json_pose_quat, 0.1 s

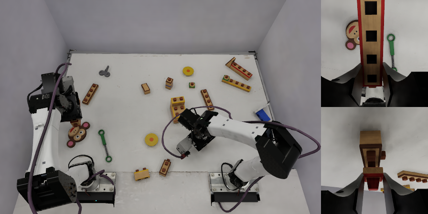R 201 -202 65, 16 -16 -98, 78 63 3, 31. L 219 360 197, 42 10 -90, 23 -97 0, 32. Camera -167 21 965, 49 -1 -87, 0 -100 1
{"right": {"position": [0.201, -0.202, 0.065], "rotation": [0.105, 0.431, 0.896, -0.036], "gripper": 0.031}, "left": {"position": [0.219, 0.360, 0.197], "rotation": [0.025, -0.969, -0.113, -0.220], "gripper": 0.032}}

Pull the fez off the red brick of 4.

{"right": {"position": [0.199, -0.204, 0.059], "rotation": [0.097, 0.429, 0.897, -0.050], "gripper": 0.000}, "left": {"gripper": 0.000}}
